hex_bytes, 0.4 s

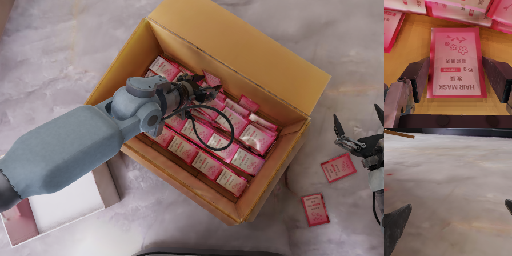R 353 746 118, -22 26 94, 97 -1 23, 101. L -9 781 204, 51 77 38, -80 26 54, 59. Camera 871, -8 99 10, 100 8 0

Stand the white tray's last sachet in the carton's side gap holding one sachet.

80080080080080080000087E83C8A07F19497ED39A
